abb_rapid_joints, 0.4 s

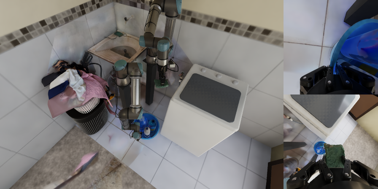R joints 210 -87 105 -117 -85 72, -407 153 227, -16 9 -98, -73 66 18, 63. L joints 223 45 49 -167 -81 -66, -323 319 -803, 9 -33 -94, 29 -90 34, 8. Camera -784 774 1001, 42 -44 -79, -72 -69 0
T_ROB_R: MoveAbsJ [210.4,-86.8,104.9,-117.0,-84.7,72.5], vmax, fine, tool0;
T_ROB_R: g_MoveTo 62.8;
T_ROB_L: MoveAbsJ [222.9,45.3,49.0,-166.8,-81.3,-66.0], vmax, fine, tool0;
T_ROB_L: g_MoveTo 8.5;

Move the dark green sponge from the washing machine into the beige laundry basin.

T_ROB_R: MoveAbsJ [188.4,-101.4,112.8,-115.7,-81.4,73.0], vmax, fine, tool0;
T_ROB_R: g_MoveTo 22.5;
T_ROB_L: g_MoveTo 0.3;
